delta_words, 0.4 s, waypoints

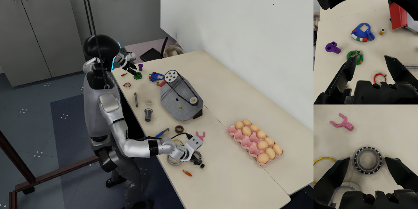R 171 847 580, 55 72 42, 59 2 -81, 80. L -135 780 1174, 71 70 10, 15 -1 -99, 66. Camera 863, 0 67 74, 100 0 0

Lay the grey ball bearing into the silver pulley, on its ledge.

R right 1 up 1 near 4 tipnear 1 cw 1 close 58 L right 0 tipaway 0 close 1
